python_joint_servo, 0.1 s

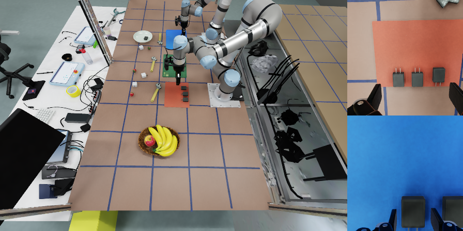R joints 65 -98 146 -138 -90 -28, 329 -376 38, 0 0 -100, 6 -100 0, 49. L joints -68 -77 -122 -72 90 22, 394 393 201, 0 0 -100, 1 -100 0, 89. Camera 438 1133 1019, -2 -48 -88, -100 -1 3
right.servo_j([1.140, -1.713, 2.551, -2.409, -1.565, -0.481])
right.gripper.move(0.049)
left.servo_j([-1.179, -1.345, -2.124, -1.257, 1.579, 0.384])
left.gripper.move(0.089)

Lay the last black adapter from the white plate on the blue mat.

right.servo_j([1.223, -1.662, 2.330, -2.241, -1.567, -0.580])
right.gripper.move(0.054)
left.gripper.move(0.088)
